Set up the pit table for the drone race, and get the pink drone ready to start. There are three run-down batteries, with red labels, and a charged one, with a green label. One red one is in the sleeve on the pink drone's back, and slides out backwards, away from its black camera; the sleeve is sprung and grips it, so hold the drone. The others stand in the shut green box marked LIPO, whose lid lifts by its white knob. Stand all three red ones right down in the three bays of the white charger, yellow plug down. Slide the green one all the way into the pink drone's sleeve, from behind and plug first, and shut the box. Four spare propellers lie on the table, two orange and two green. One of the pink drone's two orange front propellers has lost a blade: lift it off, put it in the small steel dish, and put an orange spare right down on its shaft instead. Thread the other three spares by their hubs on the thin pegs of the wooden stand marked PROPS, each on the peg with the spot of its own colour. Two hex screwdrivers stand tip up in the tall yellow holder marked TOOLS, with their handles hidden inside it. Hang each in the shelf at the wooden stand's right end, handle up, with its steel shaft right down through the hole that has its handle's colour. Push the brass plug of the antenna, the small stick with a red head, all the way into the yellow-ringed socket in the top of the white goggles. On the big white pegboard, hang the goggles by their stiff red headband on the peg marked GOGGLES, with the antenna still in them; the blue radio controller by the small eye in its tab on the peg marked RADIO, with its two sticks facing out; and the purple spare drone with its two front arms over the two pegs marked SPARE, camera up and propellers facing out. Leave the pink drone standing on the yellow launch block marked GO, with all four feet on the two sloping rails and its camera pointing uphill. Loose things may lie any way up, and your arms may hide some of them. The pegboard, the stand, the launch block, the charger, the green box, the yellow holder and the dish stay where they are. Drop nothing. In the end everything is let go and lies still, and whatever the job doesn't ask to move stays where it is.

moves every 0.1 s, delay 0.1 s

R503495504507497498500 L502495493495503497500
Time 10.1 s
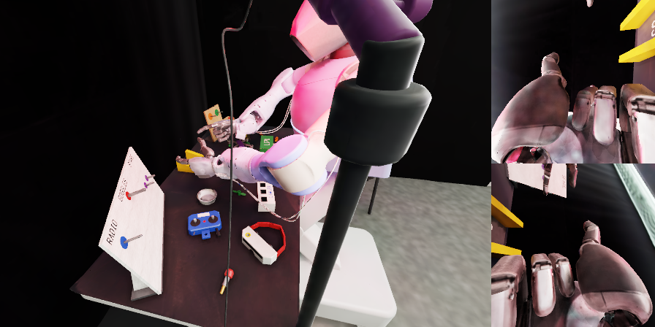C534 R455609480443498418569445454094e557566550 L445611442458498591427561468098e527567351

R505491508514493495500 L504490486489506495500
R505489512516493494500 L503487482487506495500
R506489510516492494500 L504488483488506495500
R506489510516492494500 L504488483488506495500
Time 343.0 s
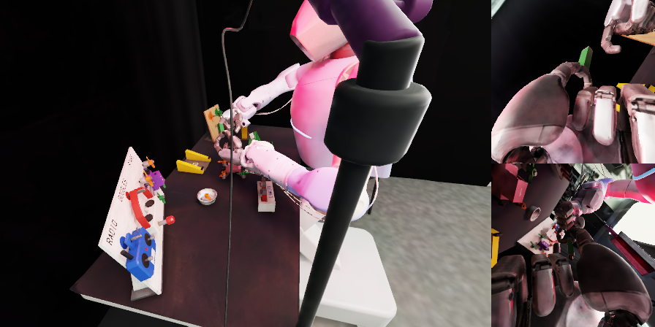C534 R484607471517545412599493516037e564565555 L475598448467459585443580517015e552585343

R504505492508491514500 L500499489
R504505493508491515506 L500498490
R503505493508491515506 L500498490
R503505493508491514500 L500499489
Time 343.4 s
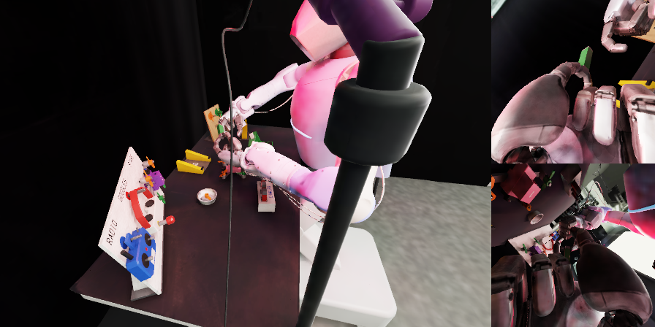C534 R485609468517559421595512529042e561564553 L475597443467459585443580517015e554583340

R503505493508490514500 L500499489
R503506493508490514500 L499499490
R503506493508490513500 L499499490
R502507494508490513500 L500500489
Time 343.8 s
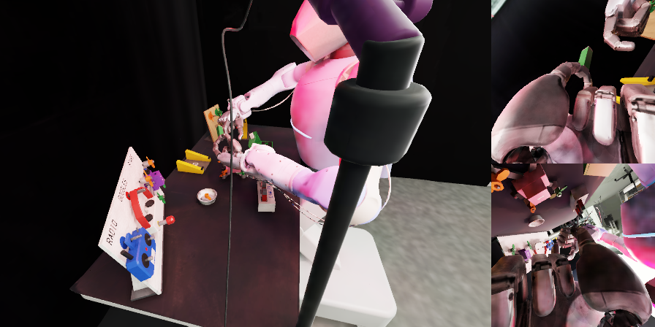C534 R487612465515572432585526546042e557563551 L475597439467459585443580517015e555580338

R502507495508490513500 L500501489
R502507495509490513500 L500501490
R501507494509490513500 L500501490
R501507494509489512500 L500502490
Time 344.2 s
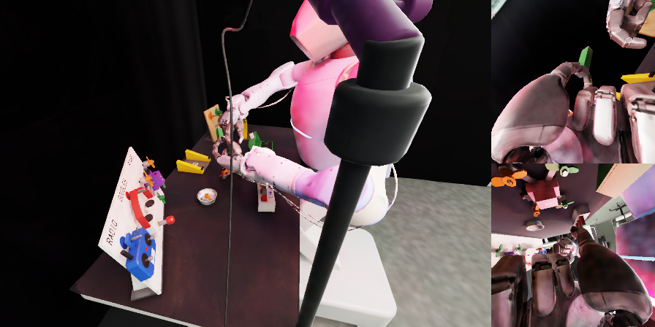C534 R487615463509583444571534562042e554561549 L475597435467459585443580517015e556578335

R501508495510489512500 L500502489
R500508496510489512505 L499501489
R501508496510489512505 L499501489
R500508496510489511500e486484493 L500502490
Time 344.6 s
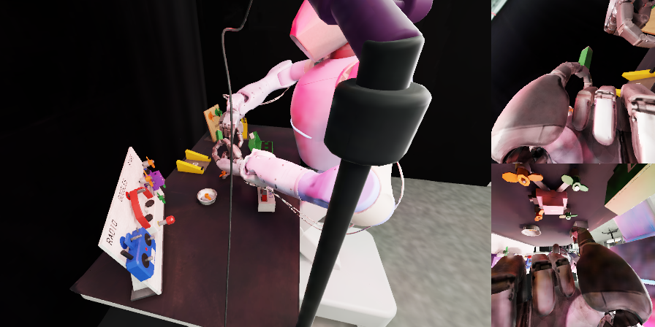C534 R488619461502590457555535576046e550559547 L475598431467459585443580517015e557576333

R500509496510489511500e484481491 L500502490
R499509497511489511500 L499502489
R499509496511489510500 L499502489
R499505497506493506500 L500502494
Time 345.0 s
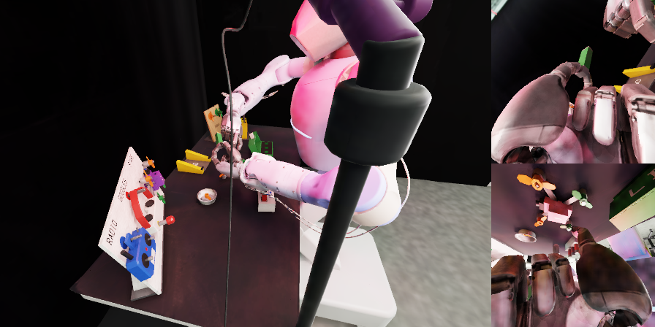C534 R487623460493596472535528589046e544552543 L474599426467459585443580517015e558574332

R500505498505494505500 L500502495
R499507499508493507500e489482491 L500501493
R499505497507493507500e487478490 L500501493
R499505498506493506500 L500502494
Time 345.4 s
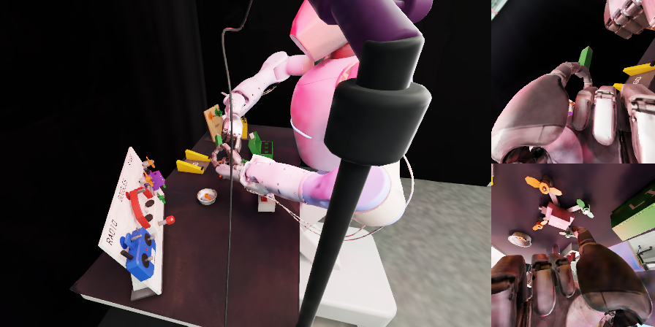C534 R487625459487597480525523594046e541549541 L475599424467459585443580517015e559572331

R500506498506494506500 L499502494
R500505498506494506500 L499501494
R500504499505495504500e490480488 L500501495
R500504499504496504500e489477486 L500501496
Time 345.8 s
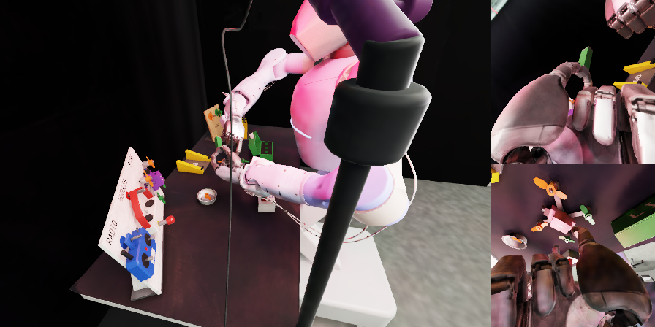C534 R487627458482597487515516598046e538545537 L474600422467459585443580517015e559571330

R499503499504496505500 L500501496
R500504499504496504500 L500501496
R499504499504496503500 L499501496
R499504499505496504500e492482485 L499500496
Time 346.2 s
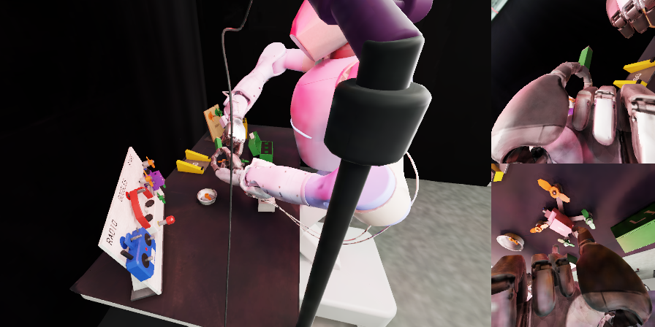C534 R487629458476597492508510599046e535538532 L474601420467459585443580517015e560571329

R500503499504497503500e492479484 L500500497
R500502498503496503500 L500501497
R500503499503496503500 L500501496
R500503499504496504500 L500501496
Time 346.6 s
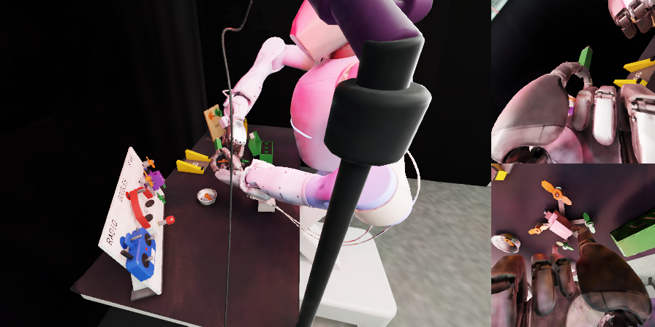C534 R487630457471596496502505600046e533533527 L474601419467459585443580517015e560570329

R500504499504496504500e494484483 L500500496
R499504499504496504500e493482480 L500500496
R499502498503496503500 L499501497
L499501498
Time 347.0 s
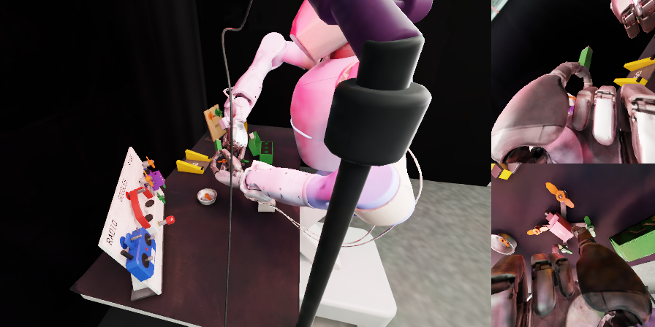C534 R486631457467594499497500600046e531530523 L474601418467459585443580517015e560569328

hold
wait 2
R499506500
R498512499500499501500
R498514498
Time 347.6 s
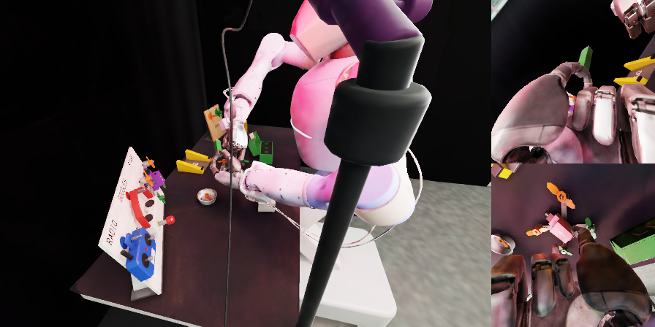C534 R486634457466594499496500600046e530530521 L474601418467459585443580517015e560569328

R498509498500499500500e495498485
R498509499e495497484
R497511499
R499509499
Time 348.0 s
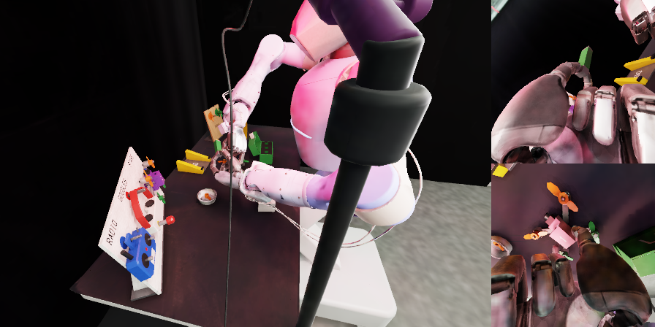C534 R485639456466594499495500600046e529532517 L474601418467459585443580517015e560569328

R499504499
R499503500
R500502500500500500486
R500501500500500500486e499498495
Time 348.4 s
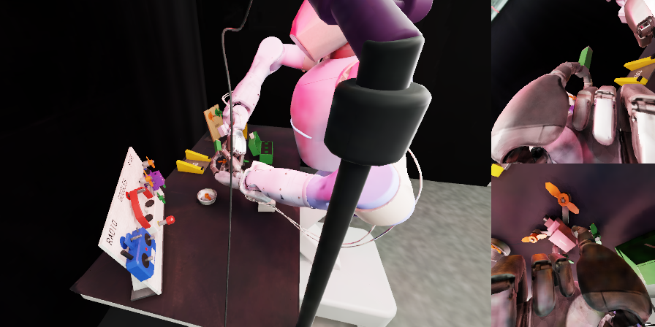C534 R485640457466594499495500600038e528533516 L474601418467459585443580517015e560569328

R500501499500500500494e499498495
hold
hold
hold
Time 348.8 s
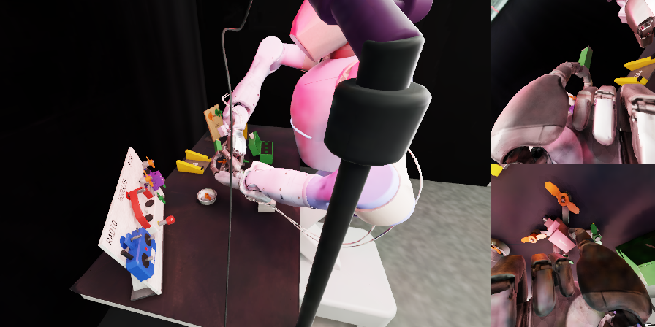C534 R485640456466594498495500600031e528533516 L474601418467459585443580517015e560569328

hold
R500500500500500500485
R500500500500500500485
R500500500500500500495
R500500500500500500495
R500500500500500500495
R500487500500500500505
R500475500
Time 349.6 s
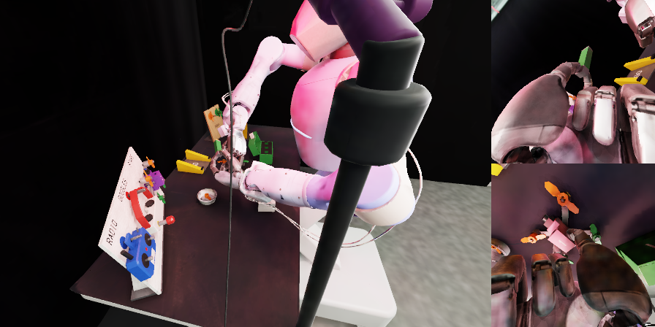C534 R485636456467594498495500600027e529530516 L474601418467459585443580517015e560569328

R498470500
R500471500
R500483501
R499496501
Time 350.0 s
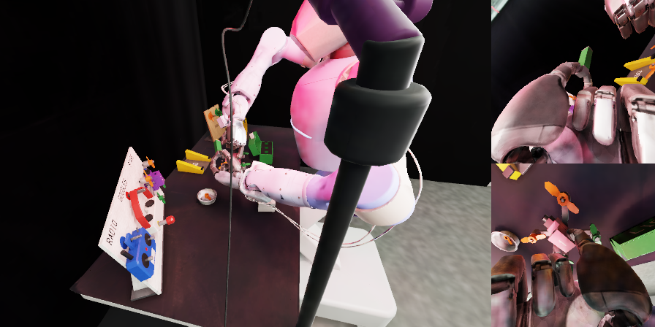C534 R485627456466594498495500600027e530524518 L474601418467459585443580517015e560569328

hold
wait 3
R496499501500508499500 L501503502498499497500
R492499502499515499500 L502507504497498493500
R490498502498517499500 L502509505497499492500
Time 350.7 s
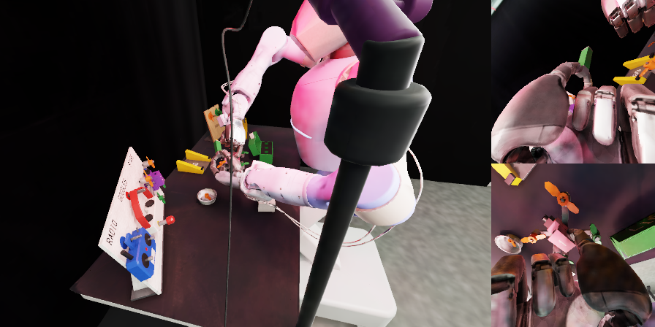C534 R482627457467595502509501600027e531524519 L475603419463463585448584513015e560569328

R490498502499518499500 L502509505497499492500
R490499502499518499500 L502509505496498493500
R490499502498518499500 L502509505496499493500
R490499502499518499500 L501508505497499492500
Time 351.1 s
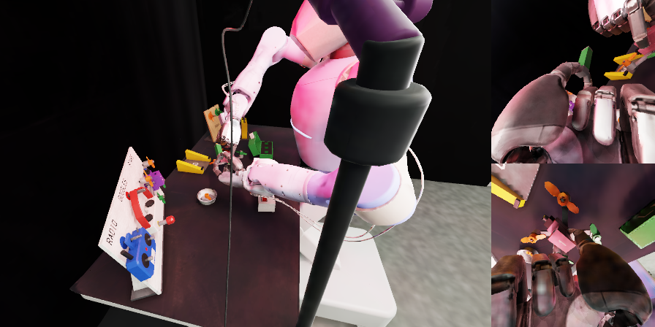C534 R478627458471595509536502593027e531525520 L475607420458472586457590508015e560569328

R490499502499518499500 L501508505497498492500
R490499502498518499500 L502509505497498493500
R490499503498518499500 L502509505497499493500
R491499502499518499500 L502508505497499492500
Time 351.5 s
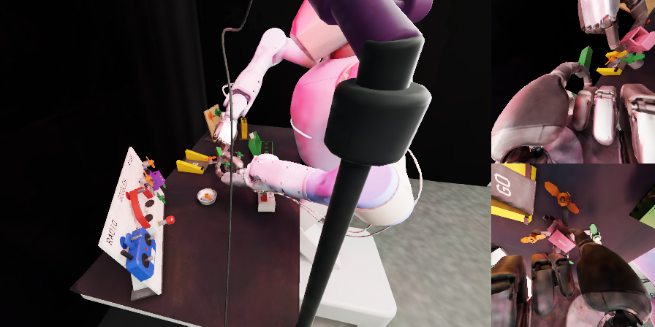C534 R474626459476596514560503580027e531526521 L476611422453482586467594502015e559569329

R490499502499518499500 L502508505497499492500
R490499502499517499500 L502509505497499492500
R490499502499517499500 L502509506497498493500
R490498502499518499500 L502508506497498493500
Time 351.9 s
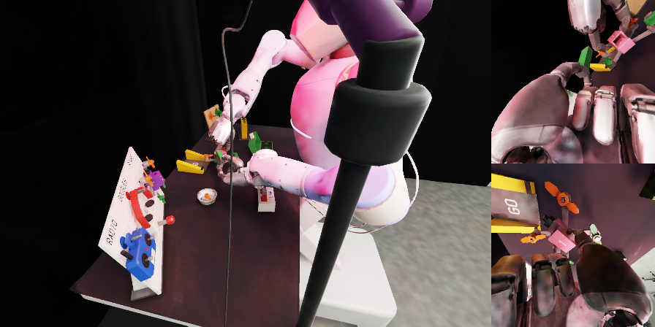C534 R470626460482597519580503561027e530528521 L476615424449491586478598497015e558571330

R490498502499518499500 L502508506497499492500
R490499502498518499500 L502508505497499492500
R490499502498518499500 L502508505497499493500
R494499501500510499500 L502509505497499493500
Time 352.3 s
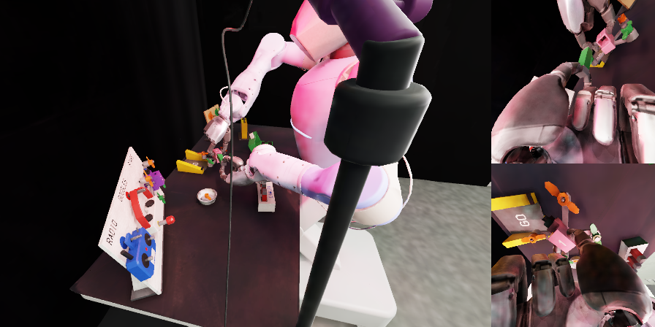C534 R466625461488597520592503539027e530530520 L477618426447500585488599493015e557572331

L502509506497498492500
L502508506497498492500
L502507505497499493500
L501505503498500496500
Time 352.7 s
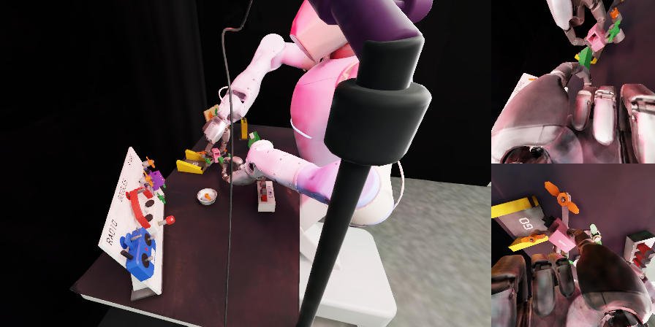C534 R465625461489597521593502538027e530531519 L478621428446510583499599488015e555574333

L499502505
L498501507
L497501507
L498501506e492499504
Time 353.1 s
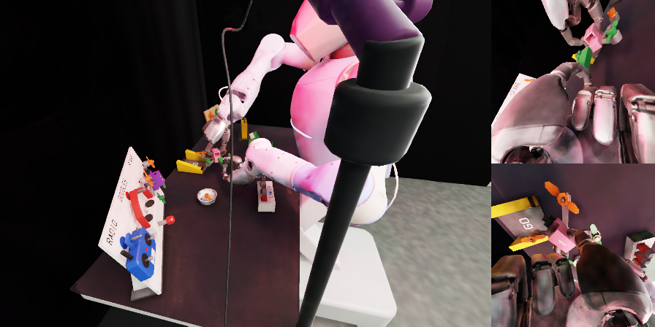C534 R465625461489597521593502538027e530531519 L477622431446511583500599487015e552575335

L498501506e492498503
L497500505
L499500504
L499500503
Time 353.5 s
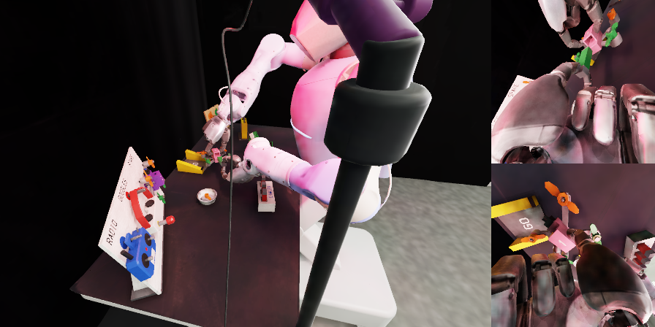C534 R465625461489597521593502538027e530531519 L476622432446511583500599487015e551575336

L498500503
L499500504
L499501504
L499501504
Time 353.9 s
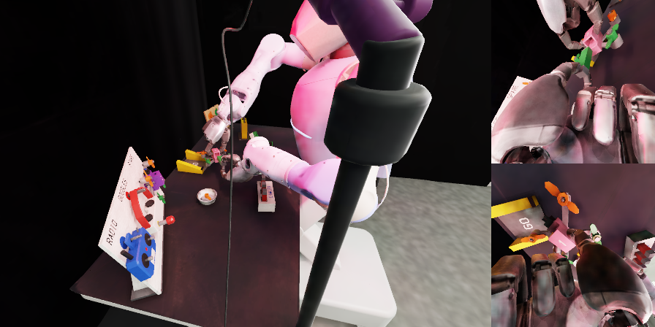C534 R465625461489597521593502538027e530531519 L475622434446511583500599487015e550576337

L499501504
L499501504
L499500504e493497502
L499500504e492496502
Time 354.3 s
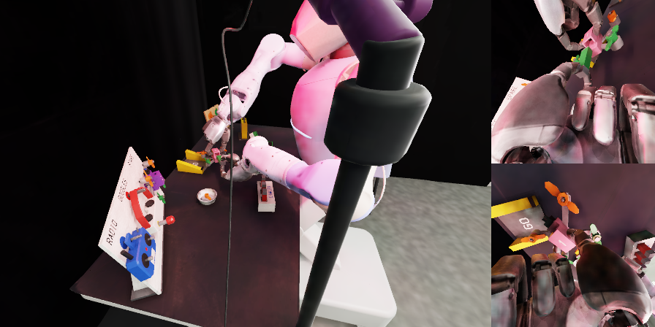C534 R465625461489597521593502538027e530531519 L475623435446511583500599487015e549577338

L498500503
L499501503
L499500502
hold
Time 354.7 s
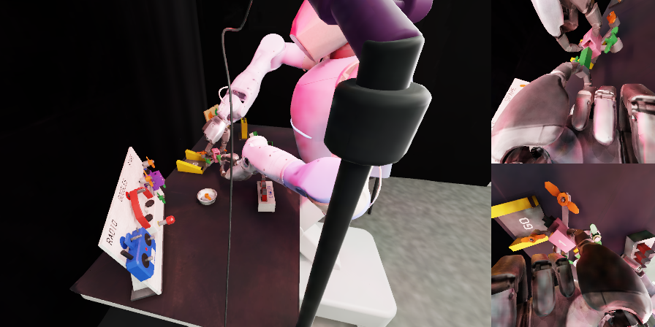C534 R465625461489597521593502538027e530531519 L474623436446511583500599487015e547576339

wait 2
L500501502502500498500
L500501503503501496500
L500501503503502496500
L499501503
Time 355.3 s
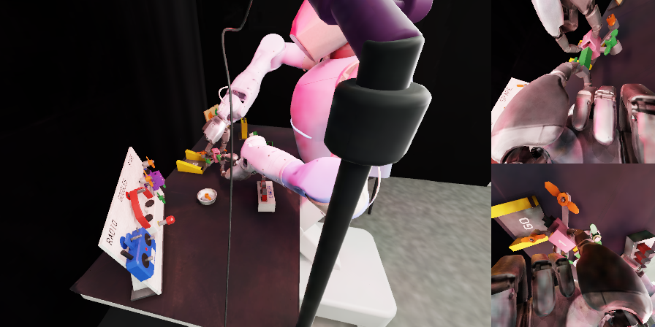C534 R465625461489597521593502538027e530531519 L474623437448510585504599491015e547577339

L499501503
L499500504
L499500503
L499500503e494497501
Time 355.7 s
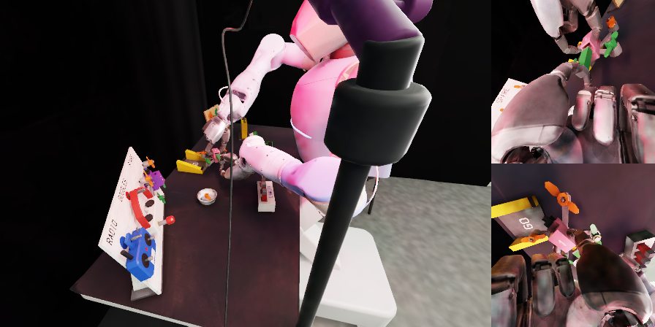C534 R465625461489597521593502538027e530531519 L474623438448510585504599491015e546577340

L499501504e493496502
L498500503
L498500504
L498500504
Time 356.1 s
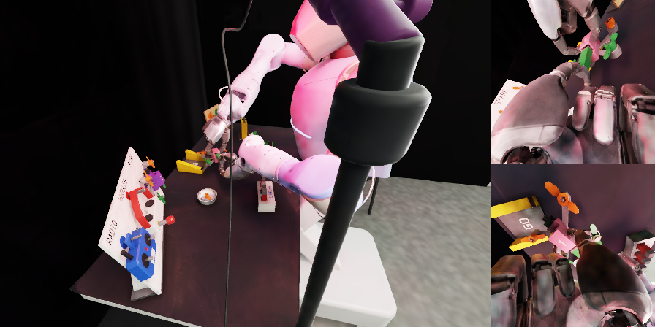C534 R465625461489597521593502538027e530531519 L473624440448510585505599491015e544576341

L499500504
L499500502
L499500502
L499500503
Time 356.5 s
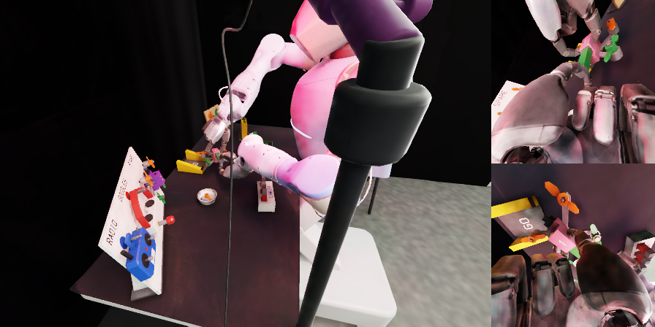C534 R465625461489597521593502538027e530531519 L472624441448510585504599491015e543576342

L499500504e493496502
L499500504e493496502
L499500503
L499500503
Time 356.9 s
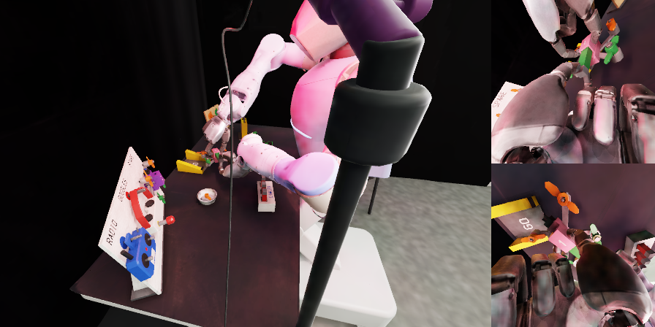C534 R466625461489597521593502538027e530531519 L472624442448510585505599491015e541576343

L499500504
L499500504
L499500504
L499500503e494496501
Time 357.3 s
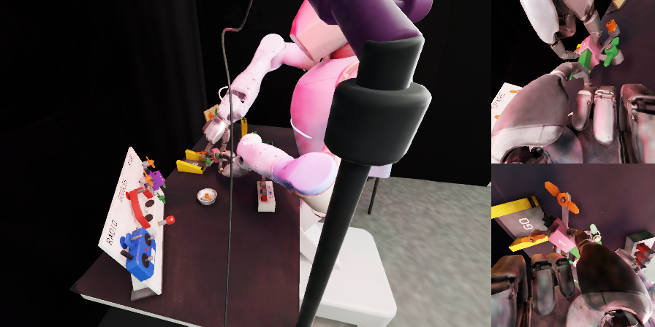C534 R466625461489597521593502538027e530531519 L471624443448510585505599491015e540576344

L499500503e493495501
L499500503
L499499504
L499499505
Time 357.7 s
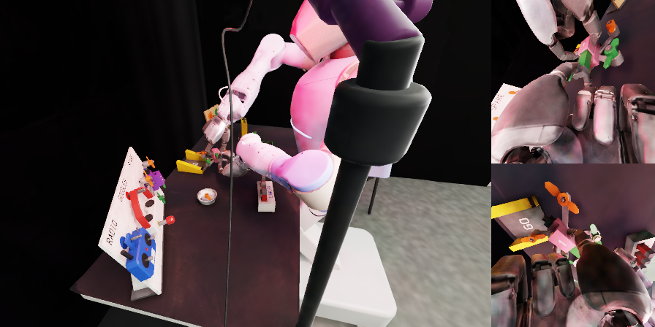C534 R465625461489597521593502538027e530531519 L471625444448511585505599490015e539575345

L499499504
L499499503
L499500504
L499500505e493495503
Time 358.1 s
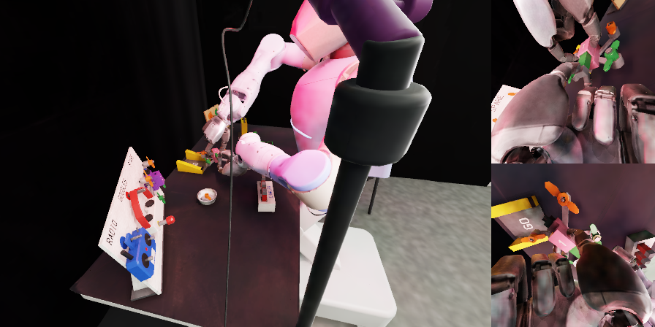C534 R465625461489597521593502538027e530531519 L470625446448511584505599490015e537575346

L499500505e492494503
L499499503
L499499503
L499499504
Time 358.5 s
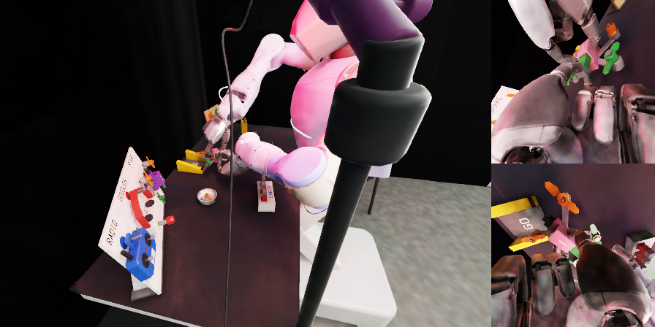C534 R465625461489597521593502538027e530531519 L470625447448511584505599490014e536575347

L499499505
L499500505
L499500503e494495502
Le495494500
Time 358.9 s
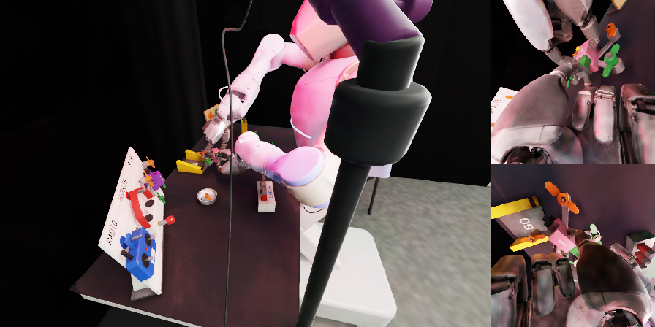C534 R465625461489597521593502538027e530531519 L469625448448511584505599490014e535575348

L500500500
hold
hold
hold
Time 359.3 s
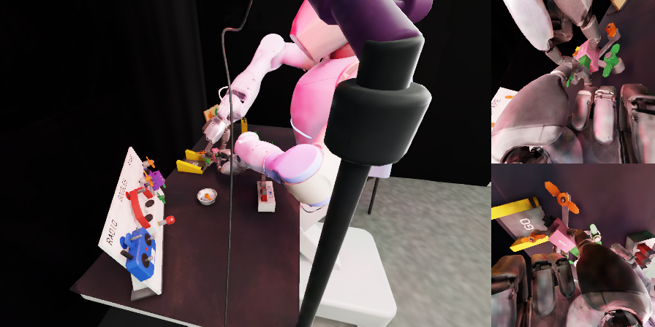C534 R465625461489597521593502538027e530531519 L469625448448510585505599491014e534574348

L500499500500500500517
L500499500500500500517
L500500500500500500509
hold
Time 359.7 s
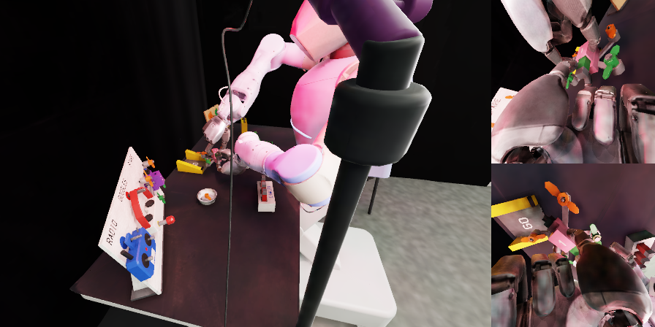C534 R466625460489597521592502538027e530531519 L469625448448510585505599491025e535573347

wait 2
L503500495
L506499490
L507499487
L507499488
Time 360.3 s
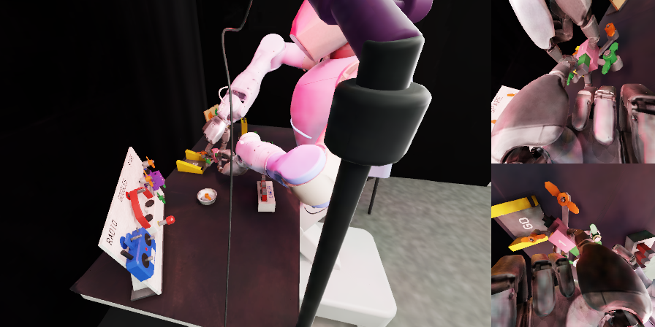C534 R466625461489597521593502538027e530531519 L471624445448510585505599491025e536572345

R497500502502492502500 L507499488
R494500503504485504500 L507499488e502489490
R490500503504486505500 L505499491e500489493
R488500504503487504500 L502497495
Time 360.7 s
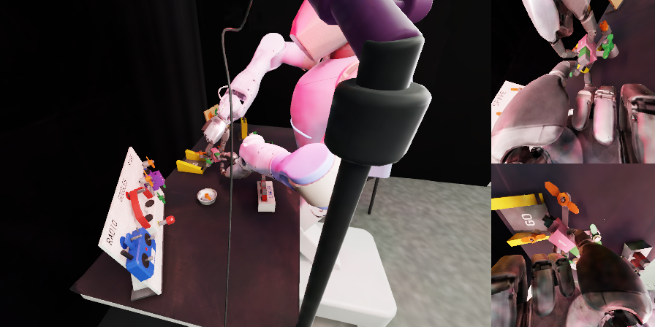C534 R463625462481596523585505552027e529530519 L474624441448510585505599491025e538569341

R489500504503488503500 L501498497
R488500504503489503500 L501498497
R488500503503489503500 L502498497
R488500504503490503500 L502499496
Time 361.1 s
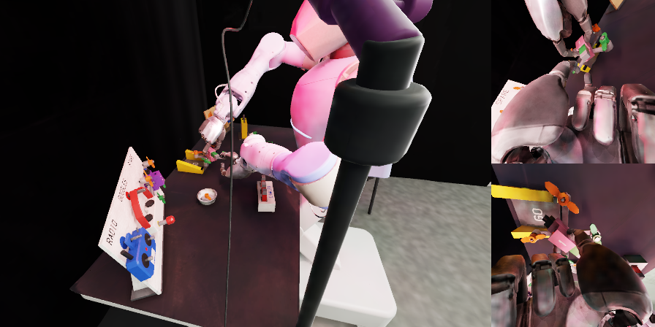C534 R457625464471593523573506568027e529530517 L475623439448510585504599491025e538568339

R488500504503490503500 L502499496
R488500504503489503500 L503498497
R489500504503489502500 L503498497e498492497
R489500504503490502500 L502499496e497491497
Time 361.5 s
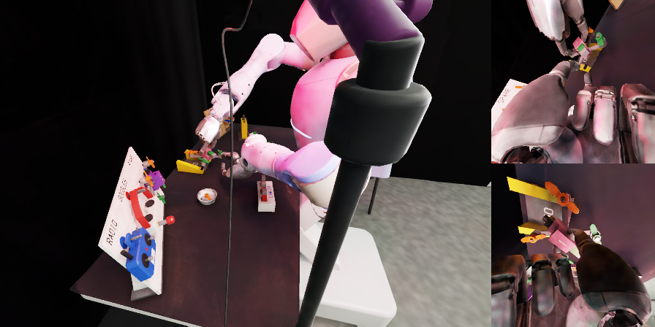C534 R452625466465591522563506578027e528531515 L476623438448511585505599491025e539566338

R489500503503491503500 L501497496
R490501503503491503500 L502498497
R493501502502493502500e499508501 L501499498
R493500502501494501500e500508502 L501499498
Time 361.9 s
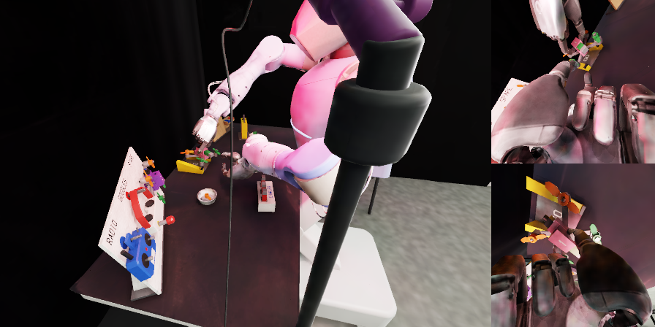C534 R448625467458589520551505586027e527533513 L476622437448510585505599491025e539564337

R493500503502494501500 L501499498
R493500502502493502500 L501499498
R494501502501494502500 L501499498
R495500502501495501500 L501499498
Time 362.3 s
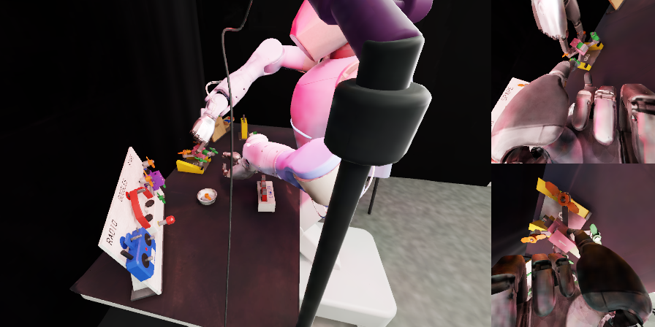C534 R445625468455587518544504590027e527535513 L477621436448510585504599491025e539563337

R496500501502495501500 Le497494500
R496501501502496501500 L502500499e496493500
R496501501501496501500e500507502 L501498499
R496501501501495501500e500507503
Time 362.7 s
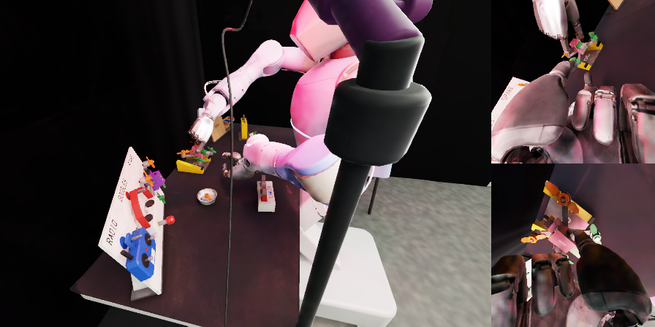C534 R443625469452586517537503593027e527537512 L477621436448510585505599491025e538562336

R497501502501496501500 L500500499
R497500501501496501500 L500500498
R497500501501496501500 L501499499
R497501501501496501500 L501499499
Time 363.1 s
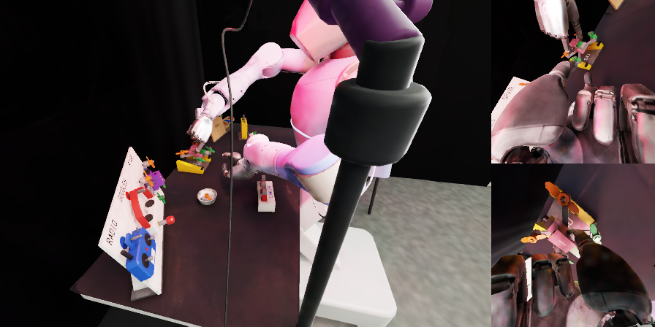C534 R441625469450585515532502595027e527539512 L478621435448510585505599491025e539561336

R497501501501496501500
R497502501502495501500 L501499499
R497503501502494502500 L501499499
R498503500502494502500 L501500498e497494499
